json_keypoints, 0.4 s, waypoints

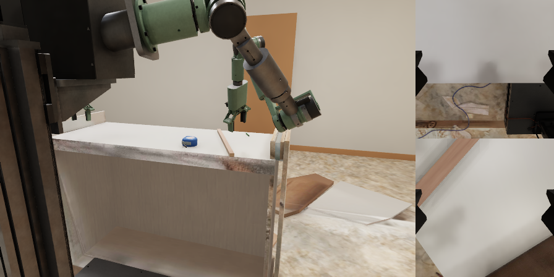R 425 -367 108, 34 5 -94, 87 -40 30, 75. L 406 446 89, 0 -3 -100, 2 -100 3, 75. Camera -641 -582 335, 92 30 -25, 31 -95 0
{"right": {"points": [383.3, -373.1, 220.1, 383.2, -347.9, 93.4, 466.1, -385.7, 121.8]}, "left": {"points": [406.1, 449.3, 209.2, 406.8, 398.3, 90.6, 405.1, 493.6, 87.9]}}

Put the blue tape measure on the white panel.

{"right": {"points": [389.2, -284.5, 222.6, 407.1, -241.7, 102.1, 468.2, -311.6, 124.2]}, "left": {"points": [407.2, 447.4, 209.4, 408.0, 396.3, 90.8, 406.4, 491.6, 88.1]}}
